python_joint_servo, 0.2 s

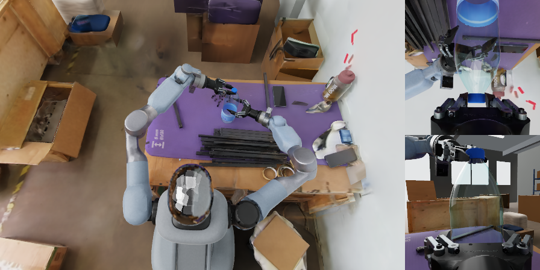R joints -149 -37 89 63 105 28 -58, 652 -186 172, 42 91 -1, 91 -42 0, 87. L joints -42 -79 70 -43 96 -14 -59, 650 -189 295, 2 -93 -38, 100 2 0, 31. Camera -109 -27 1234, 45 0 -89, 4 -100 2
right.servo_j([-2.599, -0.653, 1.560, 1.096, 1.839, 0.480, -1.013])
right.gripper.move(0.087)
left.servo_j([-0.733, -1.387, 1.220, -0.748, 1.676, -0.242, -1.035])
left.gripper.move(0.031)

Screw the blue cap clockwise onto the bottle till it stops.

right.gripper.move(0.046)
left.servo_j([-0.705, -1.553, 1.241, -0.404, 1.708, -0.176, -1.328])
left.gripper.move(0.000)
